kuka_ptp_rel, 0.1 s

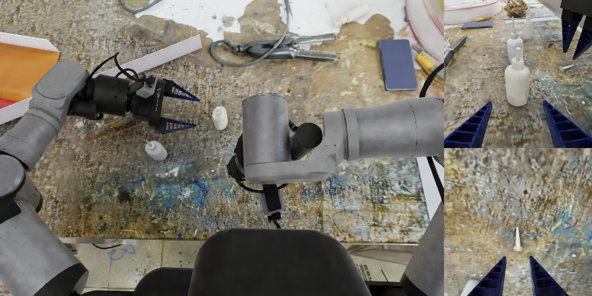R joints -120 -49 85 -116 72 -75 -13, 287 -22 53, 0 0 -100, -27 96 0, 32. L joints -79 69 -86 -64 -3 -75 19, 427 123 76, -8 -95 -30, -100 8 -1, 67. Camera 150 4 725, 27 7 -96, 2 -100 -7

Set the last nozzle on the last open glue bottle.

R: GRIP(31.1)
L: PTP_REL {A1 -0.01, A2 -0.10, A3 -0.01, A4 -0.06, A5 -0.01, A6 0.11, A7 -0.02}
L: GRIP(67.9)
